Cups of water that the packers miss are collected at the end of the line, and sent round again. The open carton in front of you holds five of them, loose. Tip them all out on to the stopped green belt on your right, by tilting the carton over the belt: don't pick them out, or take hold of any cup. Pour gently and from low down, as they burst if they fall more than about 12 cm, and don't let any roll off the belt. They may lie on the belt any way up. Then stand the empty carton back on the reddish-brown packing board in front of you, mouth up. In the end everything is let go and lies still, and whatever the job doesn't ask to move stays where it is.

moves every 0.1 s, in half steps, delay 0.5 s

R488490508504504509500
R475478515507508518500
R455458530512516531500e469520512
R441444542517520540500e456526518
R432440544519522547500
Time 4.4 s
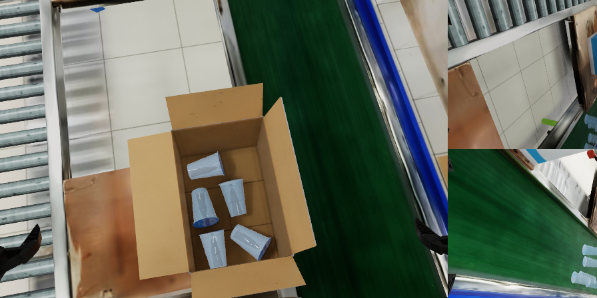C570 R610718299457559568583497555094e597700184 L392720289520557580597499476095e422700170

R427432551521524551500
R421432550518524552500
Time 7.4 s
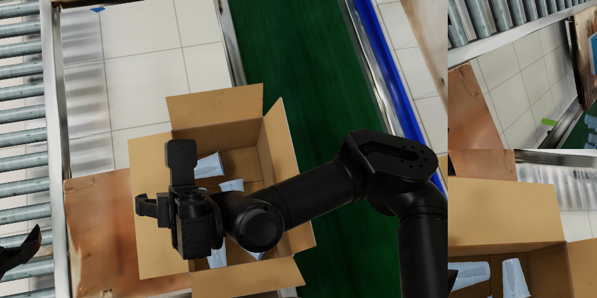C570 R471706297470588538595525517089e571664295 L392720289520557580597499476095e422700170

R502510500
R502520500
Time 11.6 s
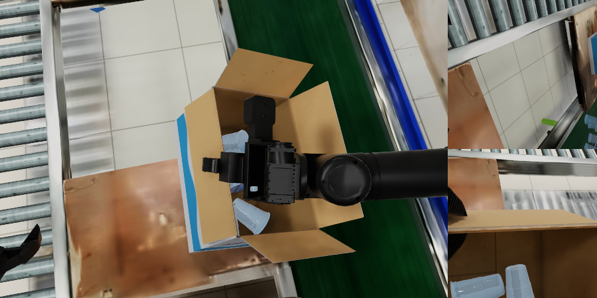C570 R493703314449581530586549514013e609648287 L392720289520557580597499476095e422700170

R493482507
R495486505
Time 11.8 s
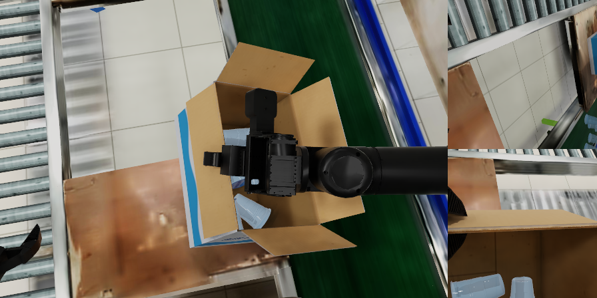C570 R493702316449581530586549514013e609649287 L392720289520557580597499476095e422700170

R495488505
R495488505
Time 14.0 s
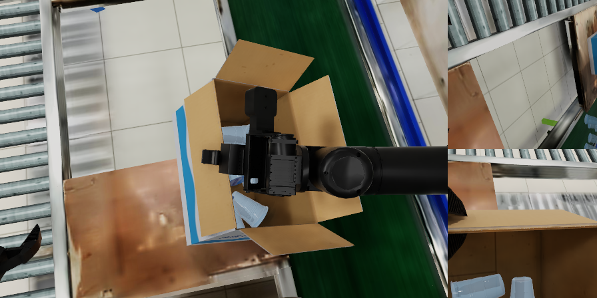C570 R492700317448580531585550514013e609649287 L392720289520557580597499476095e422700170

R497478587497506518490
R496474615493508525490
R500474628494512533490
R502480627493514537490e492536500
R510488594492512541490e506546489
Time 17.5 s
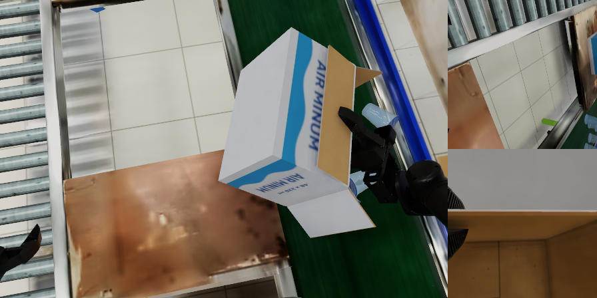C570 R562703345438439550432573504013e618683263 L392720289520557580597499476095e422700170

R502500492497502507490
R494494491497500506490
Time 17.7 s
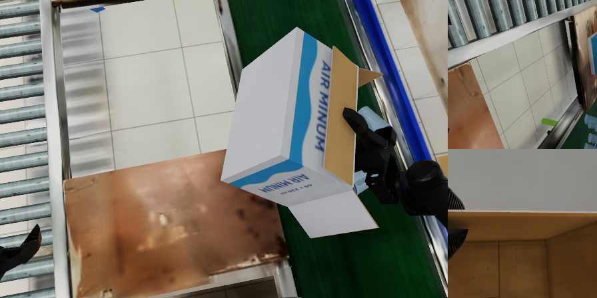C570 R565704345440437549429570504013e616684264 L392720289520557580597499476095e422700170

R492490490
R492486490497498504490
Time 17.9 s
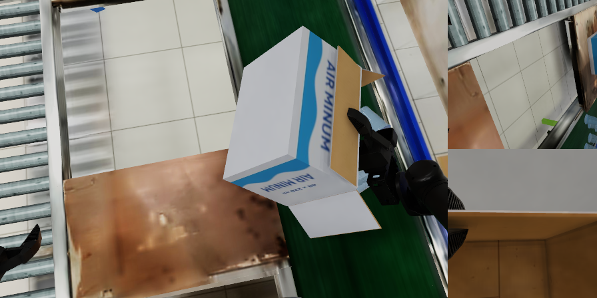C570 R566703345442435549427568504012e615685264 L392720289520557580597499476095e422700170

R494482491
R489468492497500504490
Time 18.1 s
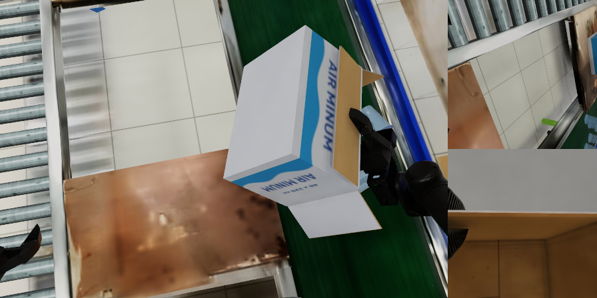C570 R567703344445433549425566505012e615686263 L392720289520557580597499476095e422700170

R490454490e532488470
R488456488497498504490e530488471
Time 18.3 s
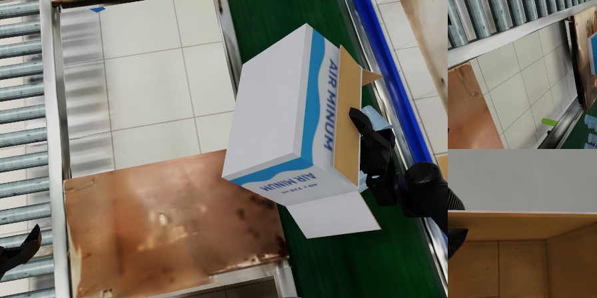C570 R566701344446432550424565505012e616686262 L392720289520557580597499476095e422700170

R494462489
R493484493
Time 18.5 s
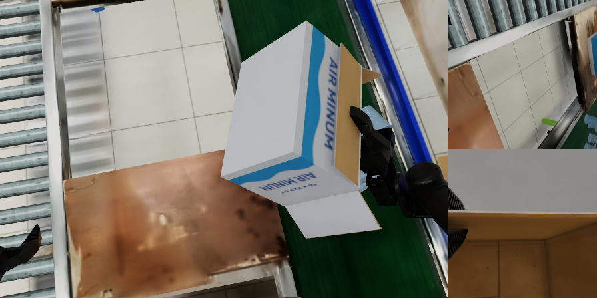C570 R566698344446431549423564505012e618685261 L392720289520557580597499476095e422700170

R495504493
R497514495
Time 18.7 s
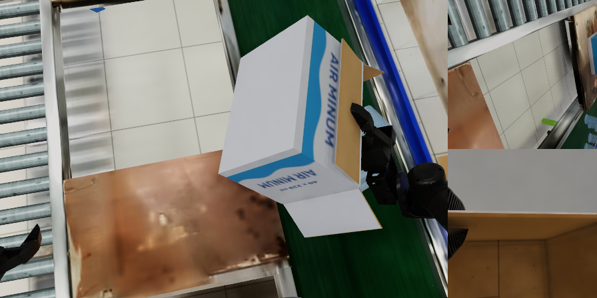C570 R565693344447431549423563505012e621683259 L392720289520557580597499476095e422700170

R497514495
R497512495
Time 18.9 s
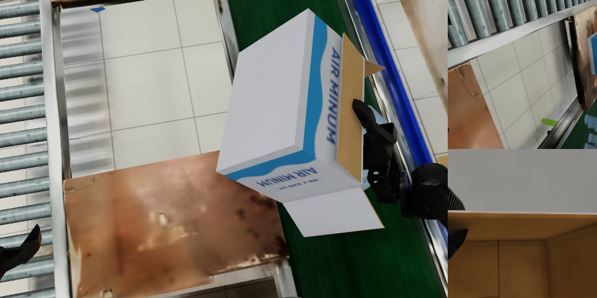C570 R564688343448430549422562506012e623682257 L392720289520557580597499476095e422700170

R499512496
R498514498
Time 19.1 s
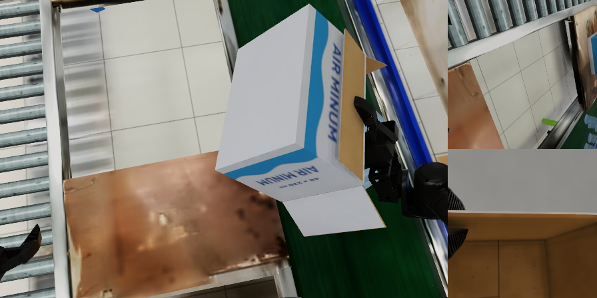C570 R564685343448430549422562506012e625681256 L392720289520557580597499476095e422700170

R498514498
R499512496
R497512495
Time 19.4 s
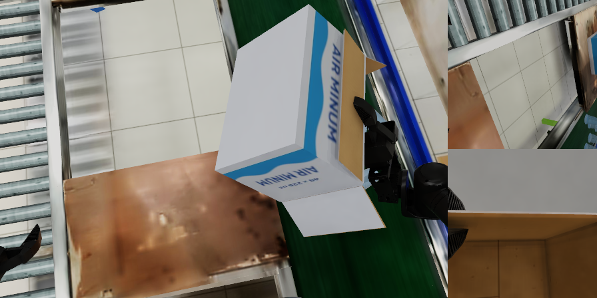C570 R564685342448430549422562506012e625681256 L392720289520557580597499476095e422700170

R497512495
R497512495
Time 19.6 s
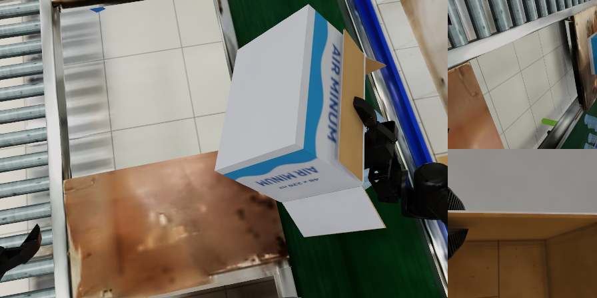C570 R564685342448430549422562506012e625681256 L392720289520557580597499476095e422700170

R497514495
R498514498
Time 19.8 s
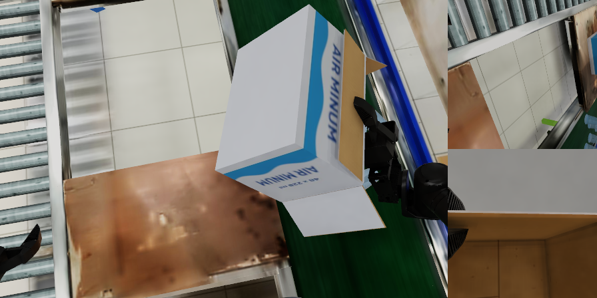C570 R564685343448430549422562506012e625681256 L392720289520557580597499476095e422700170

R498514498
R499512496
R497512495
R497512495
R496512497
R498512498
R479500492496498491490
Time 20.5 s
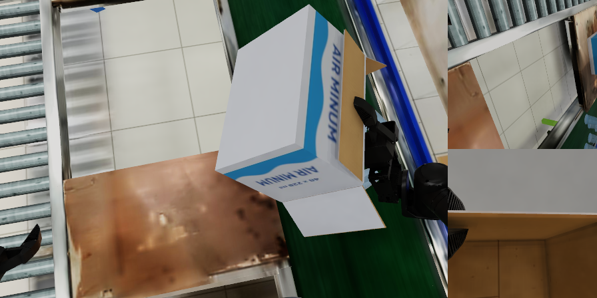C570 R564685343448430549422562506012e625680256 L392720289520557580597499476095e422700170

R460488486498496481490
R431474478500490467490
R409468476499488455490
R394482479500488447490
R383502483501488443490
R380520487499488443490
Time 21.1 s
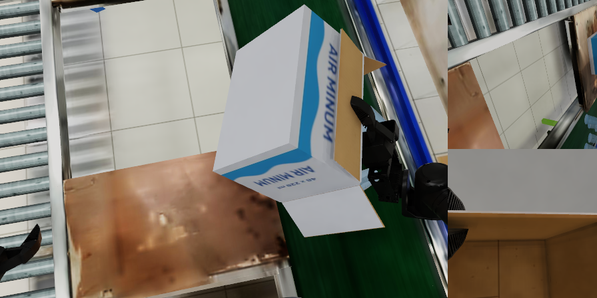C570 R561684342444433549425566505012e627678255 L392720289520557580597499476095e422700170

R382526489499488443490e491504515
R389532485501488443490e484514519
